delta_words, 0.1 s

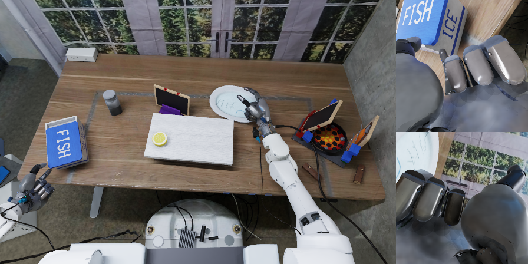R 188 850 668, -87 -9 48, -37 -53 -76, 95, tips -71 -105 234, -75 -221 233, -25 -143 134, -4 -144 128, 9 -151 122. L -547 892 358, 44 10 89, -3 100 -10, 34, tips -83 137 223, -81 178 223, -40 140 131, -21 144 128, -4 149 121. Camera 986, 1 86 50, 100 -1 0

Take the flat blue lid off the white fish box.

L right 5 down 1 away 7 tipaway 0 open 2t500500500i500500500
